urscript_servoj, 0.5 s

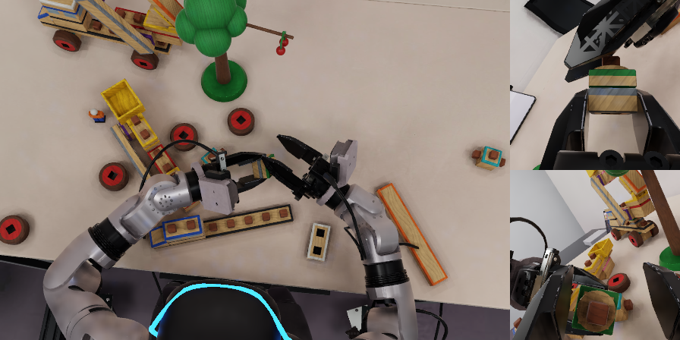R joints -27 -34 11 1 64 24 40, 328 -43 136, 50 85 14, 78 -38 -49, 53. L joints -38 45 -39 -9 -12 -4 -28, 305 -23 112, 41 -89 -21, -77 -22 -60, 31. Camera 75 -31 917, 27 2 -96, 9 -100 0
servoj([-0.4756, -0.5854, 0.1953, 0.0176, 1.1146, 0.4191, 0.7016]) # right
rq_move(98) # right
servoj([-0.6653, 0.7850, -0.6721, -0.1559, -0.2153, -0.0708, -0.4812]) # left
rq_move(164) # left

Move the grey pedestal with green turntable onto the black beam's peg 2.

servoj([-0.4740, -0.5841, 0.2044, 0.0154, 1.1261, 0.4193, 0.7018]) # right
rq_move(99) # right
servoj([-0.6782, 0.7337, -0.6169, 0.0178, -0.1526, -0.2876, -0.4268]) # left
rq_move(255) # left
